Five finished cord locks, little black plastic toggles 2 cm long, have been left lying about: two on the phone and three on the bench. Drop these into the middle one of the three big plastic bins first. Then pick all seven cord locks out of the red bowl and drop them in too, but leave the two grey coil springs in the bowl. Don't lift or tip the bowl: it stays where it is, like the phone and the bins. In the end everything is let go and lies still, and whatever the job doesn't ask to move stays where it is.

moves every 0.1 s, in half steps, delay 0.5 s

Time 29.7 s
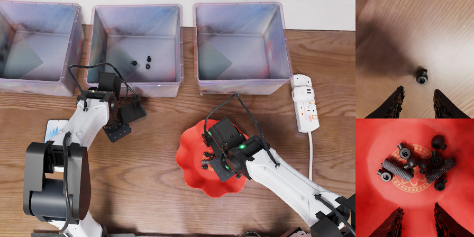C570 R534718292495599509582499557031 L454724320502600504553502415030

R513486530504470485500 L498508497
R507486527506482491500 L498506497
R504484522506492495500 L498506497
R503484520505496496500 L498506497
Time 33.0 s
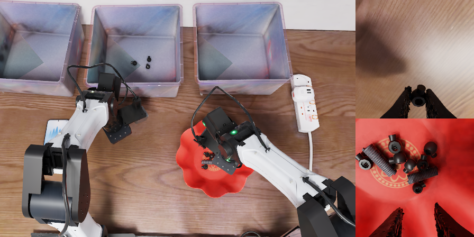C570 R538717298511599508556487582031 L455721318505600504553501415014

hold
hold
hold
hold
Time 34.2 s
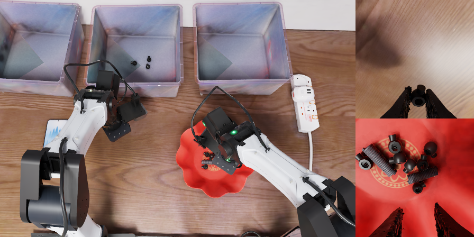C570 R538717298511599508556487582031 L455717320504600507555504416014

L482434550511462494490
L484450546508464494490
L485464553505462494490
L482478560501458492490
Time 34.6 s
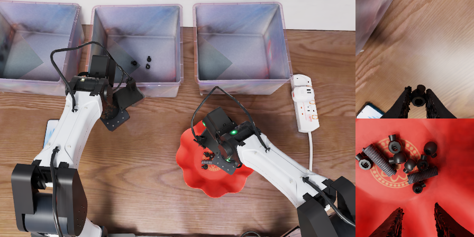C570 R538717298511599508556487582031 L455702325504599514564508423014

L483496547498466494490
L482504550500462493490
L483506557500460490490
L482512573503454488490
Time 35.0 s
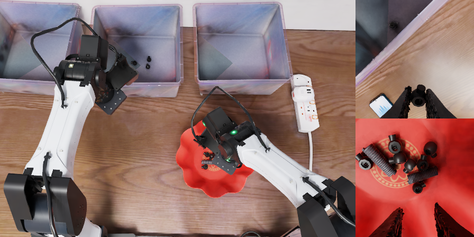C570 R538717298511599508556487582031 L454687333504597525576513436014

L480522574503450488490
L481532576504450485490
L481538581505450484490
L479542580505450484490
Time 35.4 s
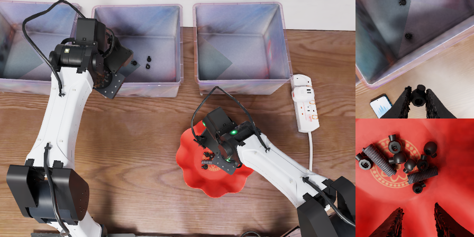C570 R538717298511599508556487582031 L454681342504595530586512450014

L478544578505450484490
L482540553500462487540
L481536529497476492540
L482530513498486497540
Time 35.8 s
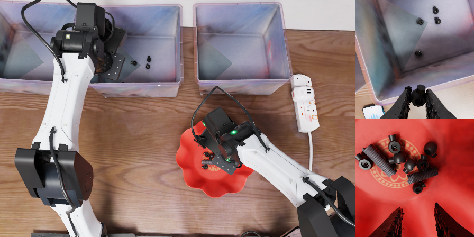C570 R538717298511599508556487582031 L453680354504593536595507471014

L483528510497492500538
L485530506496494501530
L485532503493496500511
L488530504494498502500
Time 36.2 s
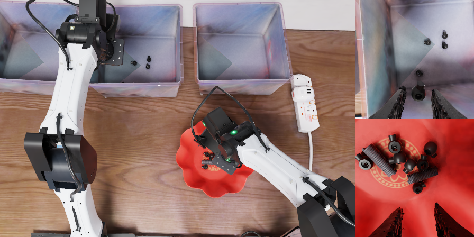C570 R538717298511599508556487582031 L452683364503591541600501491039

L492526503
L497512502
R500508500491494502500 L495486476504496502500
R500518500481490501500 L490466453507492502500
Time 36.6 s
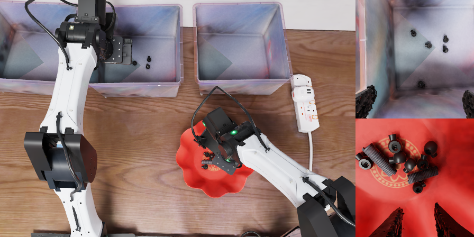C570 R538717298511599508556487582031 L451683365503591542600500495089

R498526504477484502500 L487448432510488503500
R491518512484486505500 L476424433520486503500
R485504516495488506500 L465424436522486503500
R485496516499492506500 L451452434518486501500
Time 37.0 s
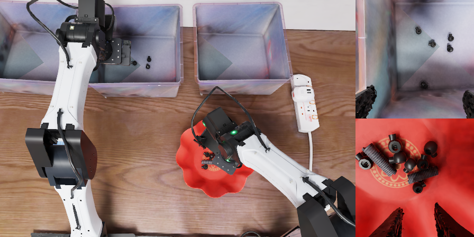C570 R538717297511599508556487582031 L450686366501591540600500496089

R486496515501494504500 L445476436514486502500
R487496517501496504500 L444486434513486500500
R487498517 L448482436513488500500
R491512512497498502500 L449472438516488501500
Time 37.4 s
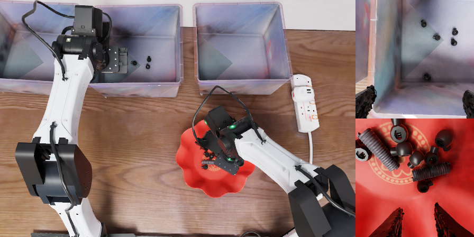C570 R540721296513599498553495584031 L448684359498591542600502500089

R496528505494498499500 L450464440517490500500
R500534500492500496500 L450454440517492500500
R498534504493500498500 L452448441517492500500
R496528505 L459448448517496500500
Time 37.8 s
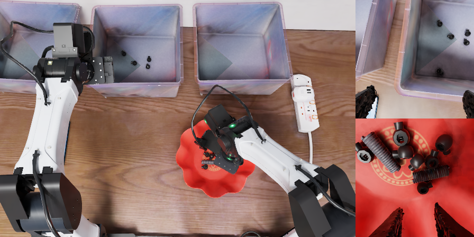C570 R539721296511599498552495586031 L439681350494586550600502509089

R496522508498500501500 L481462464512500499500
R498518507 L502480479507506500500
R498514507 L513494488502508499500
R498514504 L513496488502508499500
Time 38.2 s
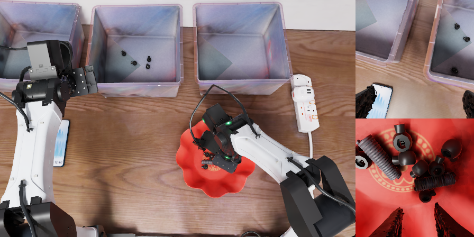C570 R539724296513599494551499586031 L427676340487582556598502520089

R498514501 L513492490503508500500
R499512498 L512492489503506500500
R499512498 L510492490
R499512498 L508492494
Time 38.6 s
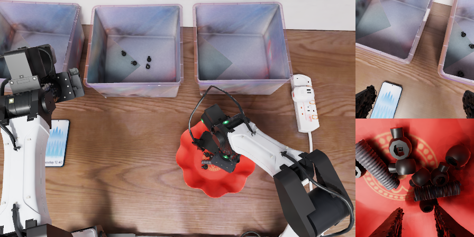C570 R538727297513599493551500586031 L422671336484579560597501524089

R500512497 L506498498
R499510496 L503502500
R500508493496500498468
R500508493496500498468
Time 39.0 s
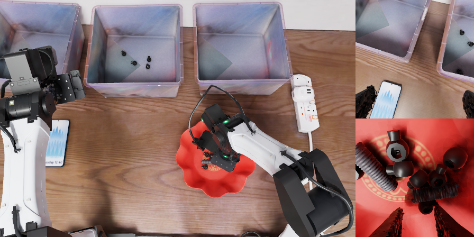C570 R538727297513599493551499586031 L423671335485579560597501523089

R500512487494500499486
R506514488
R506514488
R506514488
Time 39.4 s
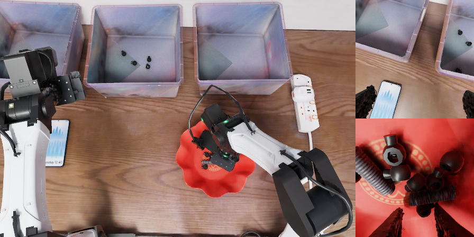C570 R538727298513599494551498586023 L423671334486578561598500522089

R506494488499500498500
R505480486503500500500
R504468489504500502500
R504460489507500502500
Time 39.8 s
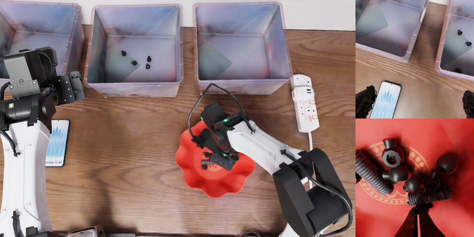C570 R538727299512599494551499586000 L423670335486578561598500522089

R504454492508500504500
R504456492508500504500
R506462491507500502500
R506464491507500502500
R506464491507500502500
R506464491507500502500
R506470491
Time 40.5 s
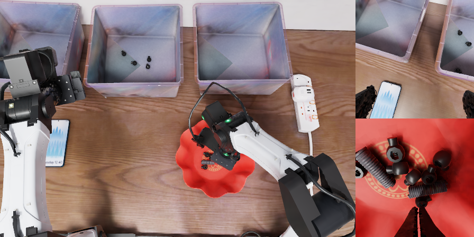C570 R537723299510599496551498586000 L423670335486578561598500522089

R506476491
R506480491
R506482491
R506482491
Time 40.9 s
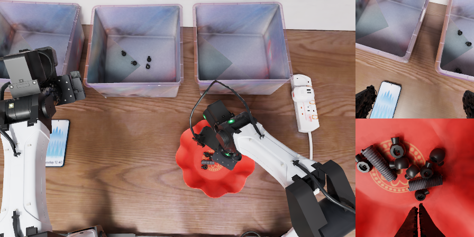C570 R537720299509600499551497586000 L423670335486578561598500522089

R505486494
R504494495
R504500495
R503500498
